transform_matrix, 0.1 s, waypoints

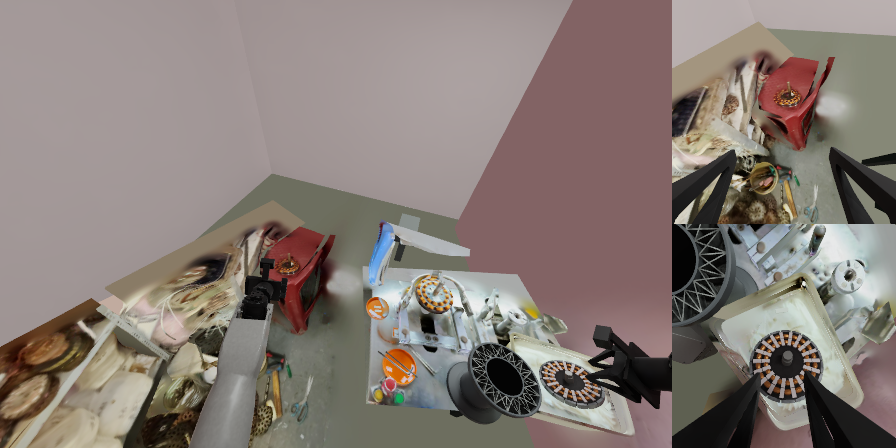R 305 -565 235, 26 23 -94, 68 -73 1, 41. L 608 297 144, 79 10 -60, 0 -99 -16, 89. Base. Camera 158 59 868, 72 0 -70, 0 -100 0
right matrix: 0.687 0.679 0.259 0.305 0.640 -0.734 0.226 -0.565 0.343 0.011 -0.939 0.235; gripper: 0.041
left matrix: 0.609 -0.002 0.793 0.608 -0.128 -0.987 0.095 0.297 0.783 -0.160 -0.601 0.144; gripper: 0.089
base: 0.000 0.000 0.000

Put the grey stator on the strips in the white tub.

right matrix: 0.669 0.683 0.294 0.299 0.628 -0.730 0.268 -0.564 0.398 0.006 -0.918 0.245; gripper: 0.042
